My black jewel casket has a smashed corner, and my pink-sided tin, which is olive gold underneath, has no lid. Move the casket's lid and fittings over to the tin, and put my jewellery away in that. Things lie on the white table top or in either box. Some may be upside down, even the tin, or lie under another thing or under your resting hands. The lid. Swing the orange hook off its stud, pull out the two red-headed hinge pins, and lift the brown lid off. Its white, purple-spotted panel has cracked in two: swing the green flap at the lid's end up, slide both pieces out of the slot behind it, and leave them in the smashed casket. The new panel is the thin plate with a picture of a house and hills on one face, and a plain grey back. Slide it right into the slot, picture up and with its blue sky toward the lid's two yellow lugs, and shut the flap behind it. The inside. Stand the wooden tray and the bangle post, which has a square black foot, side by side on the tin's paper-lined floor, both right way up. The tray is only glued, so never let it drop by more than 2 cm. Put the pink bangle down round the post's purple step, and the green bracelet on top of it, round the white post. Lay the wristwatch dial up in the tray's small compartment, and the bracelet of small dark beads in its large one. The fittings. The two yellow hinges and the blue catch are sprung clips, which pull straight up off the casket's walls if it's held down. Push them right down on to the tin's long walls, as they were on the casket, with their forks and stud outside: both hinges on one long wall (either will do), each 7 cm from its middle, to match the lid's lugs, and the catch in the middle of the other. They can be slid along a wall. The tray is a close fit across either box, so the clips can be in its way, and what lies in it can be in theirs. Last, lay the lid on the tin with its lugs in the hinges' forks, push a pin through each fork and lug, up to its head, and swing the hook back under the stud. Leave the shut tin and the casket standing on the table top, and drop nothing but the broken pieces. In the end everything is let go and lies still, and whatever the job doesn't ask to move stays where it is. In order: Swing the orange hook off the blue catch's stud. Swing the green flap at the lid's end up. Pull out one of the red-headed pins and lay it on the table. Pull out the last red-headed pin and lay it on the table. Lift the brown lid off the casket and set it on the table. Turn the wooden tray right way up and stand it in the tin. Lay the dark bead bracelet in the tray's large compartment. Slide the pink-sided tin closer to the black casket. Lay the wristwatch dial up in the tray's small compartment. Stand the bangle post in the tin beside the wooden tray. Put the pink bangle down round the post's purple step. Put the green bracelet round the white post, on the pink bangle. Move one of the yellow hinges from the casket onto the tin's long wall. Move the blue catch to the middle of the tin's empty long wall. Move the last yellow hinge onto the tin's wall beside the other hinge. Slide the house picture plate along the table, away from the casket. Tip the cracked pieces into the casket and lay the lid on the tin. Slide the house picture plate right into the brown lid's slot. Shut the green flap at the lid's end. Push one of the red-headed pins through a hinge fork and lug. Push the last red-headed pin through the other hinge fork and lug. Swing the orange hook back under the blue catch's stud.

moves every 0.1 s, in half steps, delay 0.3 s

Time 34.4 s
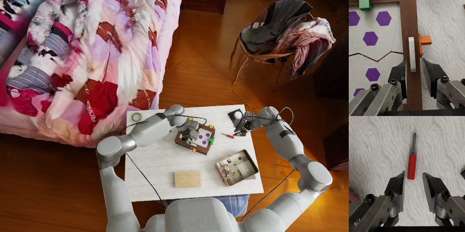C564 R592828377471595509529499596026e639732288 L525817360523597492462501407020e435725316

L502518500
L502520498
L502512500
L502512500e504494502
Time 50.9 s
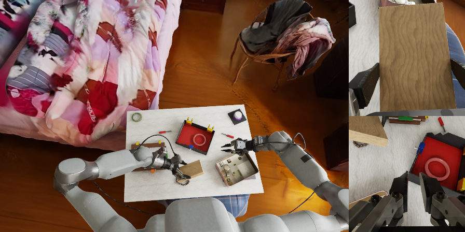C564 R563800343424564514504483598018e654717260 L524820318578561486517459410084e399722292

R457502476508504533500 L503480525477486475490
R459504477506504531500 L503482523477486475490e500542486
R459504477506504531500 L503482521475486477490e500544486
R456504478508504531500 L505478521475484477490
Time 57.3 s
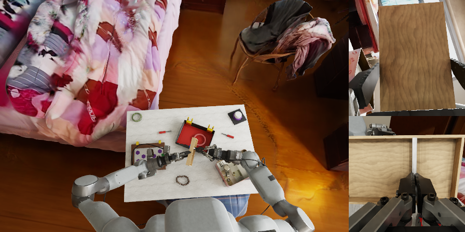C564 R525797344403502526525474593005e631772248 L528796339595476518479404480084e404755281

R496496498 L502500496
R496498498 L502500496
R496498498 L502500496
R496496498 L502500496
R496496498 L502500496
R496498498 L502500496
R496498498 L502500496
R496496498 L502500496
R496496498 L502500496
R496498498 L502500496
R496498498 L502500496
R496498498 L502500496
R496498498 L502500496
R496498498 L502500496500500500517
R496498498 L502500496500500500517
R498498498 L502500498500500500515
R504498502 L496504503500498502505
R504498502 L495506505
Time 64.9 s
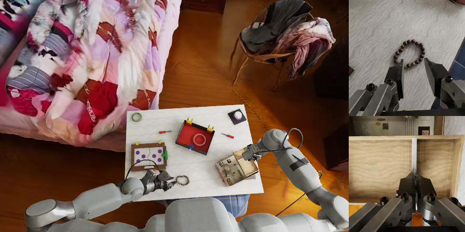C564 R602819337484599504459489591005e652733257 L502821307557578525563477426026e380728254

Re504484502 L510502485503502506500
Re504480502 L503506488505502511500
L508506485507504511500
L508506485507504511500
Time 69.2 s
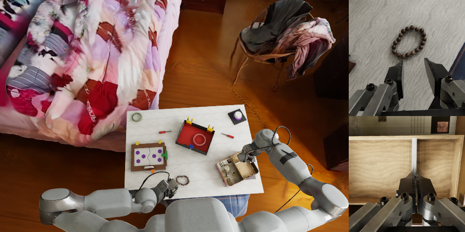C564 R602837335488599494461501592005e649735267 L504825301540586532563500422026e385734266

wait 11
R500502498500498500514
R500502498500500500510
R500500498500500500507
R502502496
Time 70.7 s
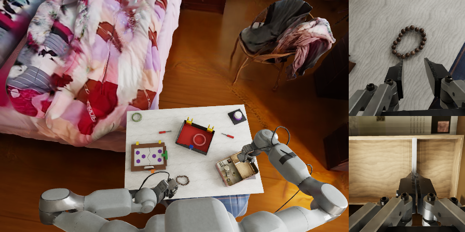C564 R602838336488599494460501592006e649735267 L504825301540586532563500422026e385734266

R502502496
R502502496
R504472499
R506442499
R505420511
R502416516
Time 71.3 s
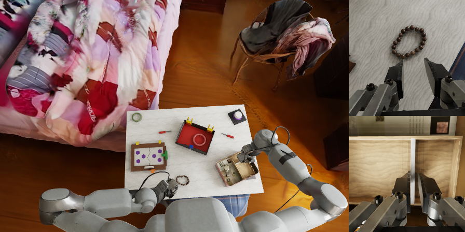C564 R602837335488599494459501591013e649735267 L504825301540586532563500422026e385734266

R500448514
R498478512
R499492504
R499492504
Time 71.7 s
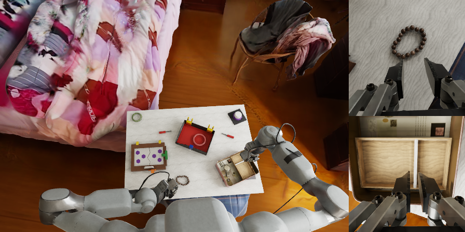C564 R603825335489599493459502591014e650731265 L504825301540586532563500422026e385734266

R501494506
R499494506
R499494506
R499494506
R499494506
R499494506
R499494504
R502496502
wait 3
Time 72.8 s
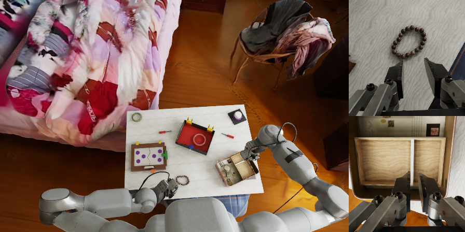C564 R603823335488599494460501591014e650730265 L504825301540586532563500422026e385734266

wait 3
L498514516500496500500
L496526530498492502500
L494528533498490502500
L497516522500494502500
L496514516500496502500e509492525
L498514516500496500500e511488528
L494514517500496502500
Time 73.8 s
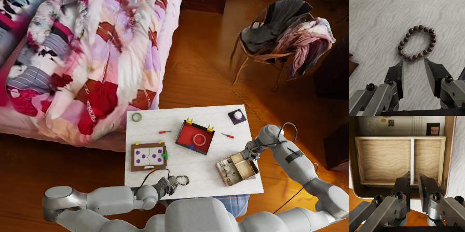C564 R603823336488599494460501592014e650730265 L503829306537587533566500425026e387735269

L494514513
L496510514500496502500
L498510514
L500510514500496500500e509492521
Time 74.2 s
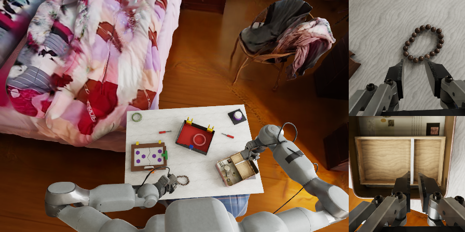C564 R603823336488599494460501592014e650730265 L503831308536587533568500427026e388735273

L498508512e507488521
L495504507
hold
hold
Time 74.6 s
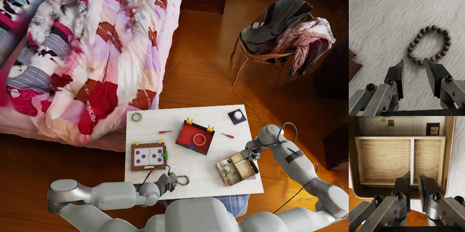C564 R603823336488599494460501592014e650730265 L503833310535588534570500429026e390735275

hold
L505514507
L511526511
L507522507
L505520505
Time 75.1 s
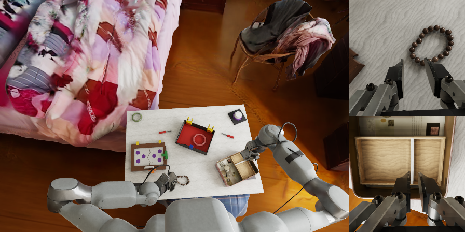C564 R603823336488599494460501592014e650730265 L502834311534588534570500429026e390734276

L507518505
L507518505
L504512502
L504512502e510498515
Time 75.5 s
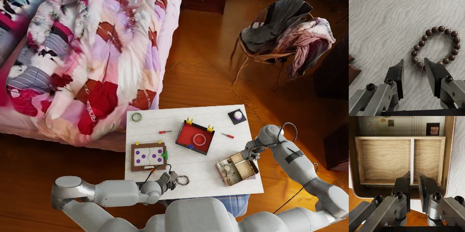C564 R603823336488599494460501592014e650730265 L504838313534587534570500429026e392736279

L506512503e512500518
L505514507
L505514507
L504508502
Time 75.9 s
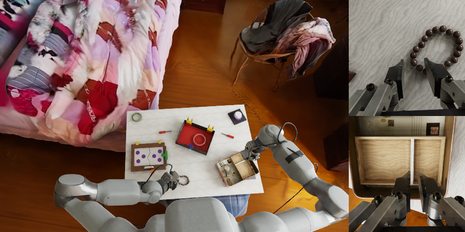C564 R603823336488599494460501592014e650730265 L505841314535587534570500429026e394737281

L498508498
L496508498
L496508498
L496508498
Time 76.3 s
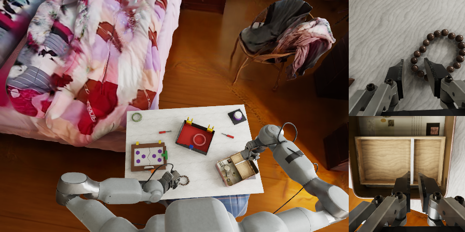C564 R603823336488599494460501592014e650730265 L506842315535587534570500429026e395738282

L496508498
L496508498
L496508498
L496508498
L496508498
L496508498
L496508498
L496508498
L496508498500498502492
L496508498500498502492
L494508497498500502485
L492506499500500502487
L490506501500498502489
L492506501500498502492
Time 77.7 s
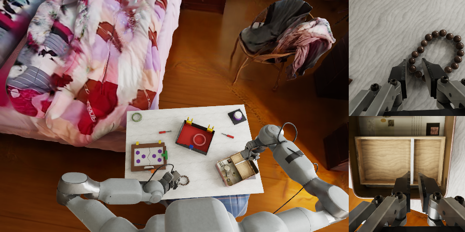C564 R603823336488599494460501592014e650730265 L507842314535587534570500429018e396738283

L494506499500500502493
L494506499500500502495
L494506499500500502495
L494506499
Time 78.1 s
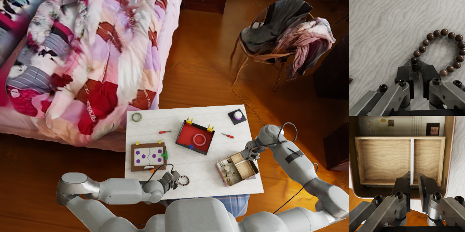C564 R603823336488599494460501592014e650731266 L507842315535587535570500429008e395738282

L494506499
L494506499
L494506499
L494506499
L494506499
L494506499
L494506499
L494506499
L494506499
L494506499
L494506499
L494506499
R472500513497500506500 L494488499
R442502525497500512500 L494470499
R446502525497502512500 L500466502
R453502524497502512500 L499464504500512498493
R444502527497502512500e483510538 L492468501500524498493
R451502522497500510500e486500534 L487474508502520498493
R482502512 L485480504502522500493
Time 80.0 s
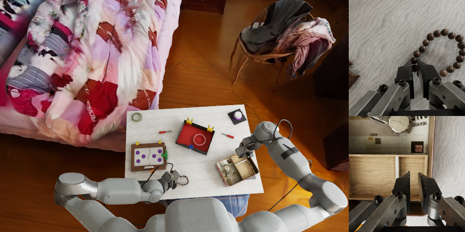C564 R593824340481598492460500592014e648734271 L505838314535588533569500427007e394735281

R499502504 L482484502500532500493e488442498
L477484507500534500493e490436501
L472484513502534502493
Re503478504 L477484509502534500493
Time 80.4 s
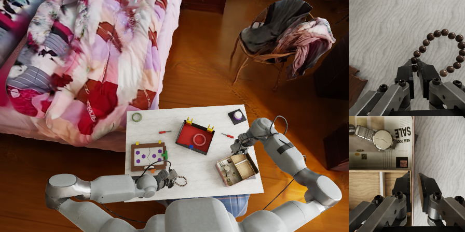C564 R586824343476597490460499592014e645735276 L504833313541587526554499416007e390727279

Re505474505 L477484509502534500493
R506500499 L475484507502534500493
L477484509502536500493
L477486509502534500493
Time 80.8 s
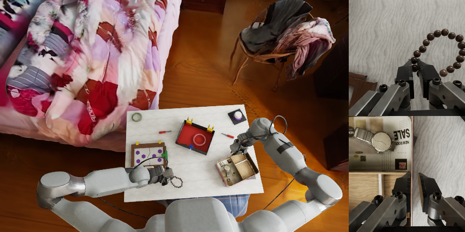C564 R585824343476596490460499592014e645734276 L499830313547587514530499405007e388716278

L479484509502534500493
Re504482502 L487490506502520500493
Re503478504 L489492509502516500493
R504500501 L488492498500522500493
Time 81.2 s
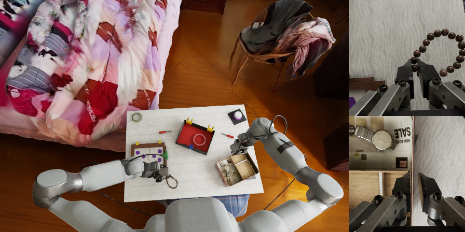C564 R586824343476597490460499592014e646732277 L495827313549587501504499400007e389710279

L487490506500522500493
L493494505500512500493
L495494505502510500493
L494492499500516498493
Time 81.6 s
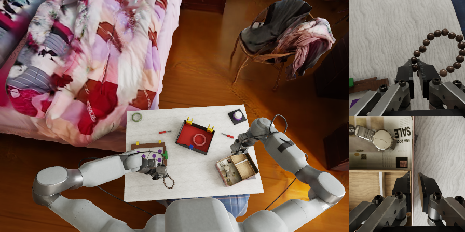C564 R586824343476597490460499592014e646729277 L492826313549587494489500401007e390707281

Re502482502 L492492503500518498493
Re501480504 L489494505502518500493
R504500501 L494494503502512500493
L499496504
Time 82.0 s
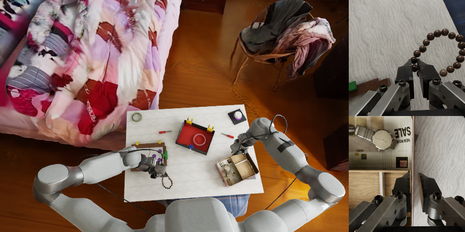C564 R586824343476597490460499592014e646729278 L490825314548587489478500402007e391706282

hold
hold
hold
hold
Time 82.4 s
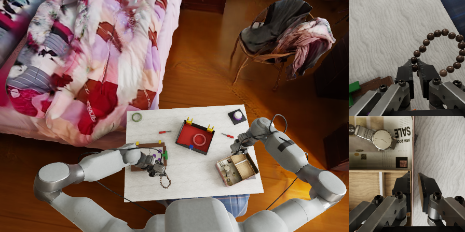C564 R586824343476597490460499592014e646727278 L489824314547587487472500404008e392705283

R500520498500502502500
R499536496500504502500
R501532490
R497528494
R496526498
R497528494500502500500
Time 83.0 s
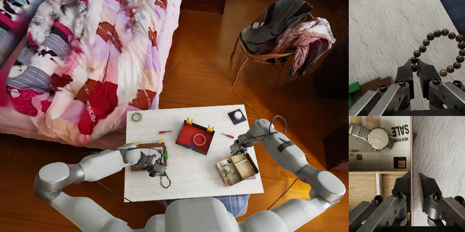C564 R586828343475596491462499592014e646728278 L489824314547587486472500404008e392705284

R501518496
R501516494
R501514496
R499516494
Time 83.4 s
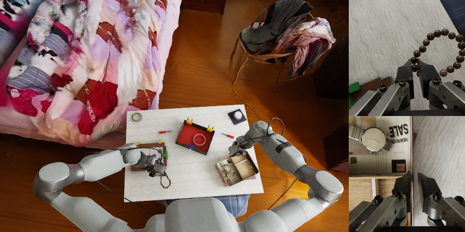C564 R585832343474596492463498593014e645729279 L489824314547587486472500404008e392705284

R499514496e497494510
R499514496e497494510
R498512500
R498508500
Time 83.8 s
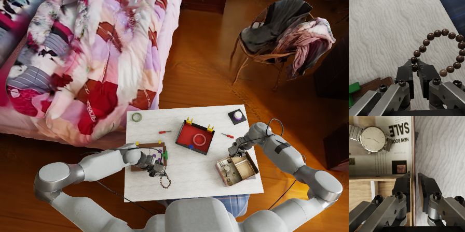C564 R585835342474596492463498593014e645730279 L489824314547587486472500404008e392705284

R498504498
hold
hold
hold
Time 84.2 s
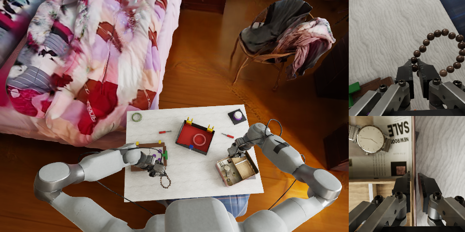C564 R584836342474596492463498593014e645729280 L489824314547587486472500404008e392705284

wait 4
R500500500500500500486
R500500500500500500486
R500500500500500500493
hold
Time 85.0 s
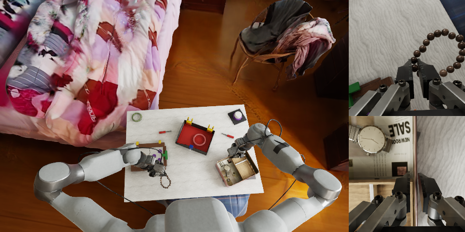C564 R584836342475596492463498593010e645729280 L489824314547587486472500404008e392705284

hold
hold
hold
hold
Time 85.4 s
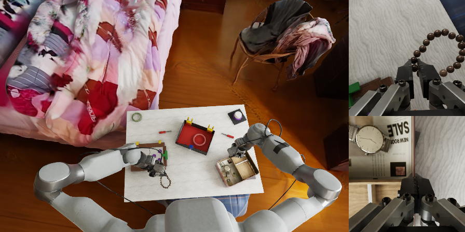C564 R584836342475596492463498593002e645729280 L489824314547587486472500404008e392705284

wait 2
R492484499
R484468498500502500498
R456472496500510500499
R434484496502514500498
R444494493502506502498
R447496491500508502499
R438496492500514500498
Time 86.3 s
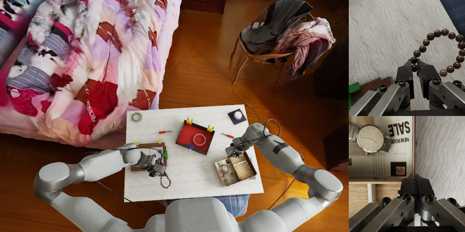C564 R579833341475597493468499595002e645729280 L489824314547587486472500404008e392705284

R445494491500508502498
R447496491500508502499
R440498494502514500499
R445494491500508502499
